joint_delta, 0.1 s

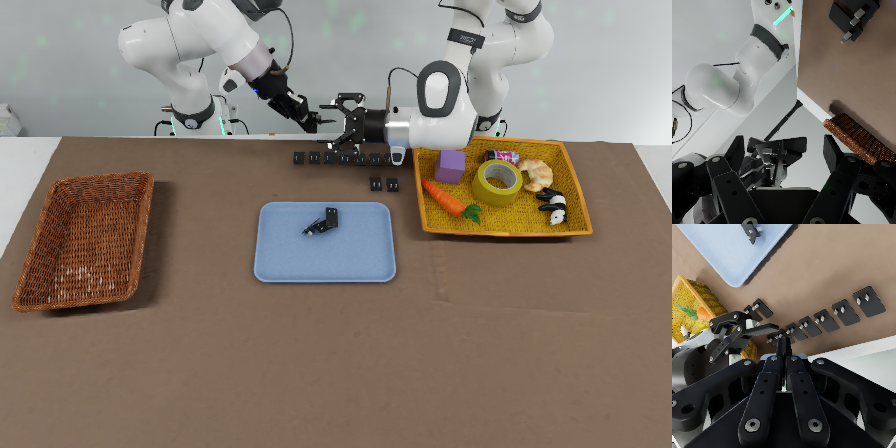R joints 20 -45 24 -162 58 134 46, 249 -84 171, 8 56 -82, -63 -61 -48, 2. L joints 7 -13 -52 -150 -104 105 -84, 238 -50 163, -29 -93 -22, 74 -7 -67, 76. Camera 1033 -45 868, -58 3 -81, 2 100 2

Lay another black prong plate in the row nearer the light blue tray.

R500503500503500500501498 L499518485515495516502499
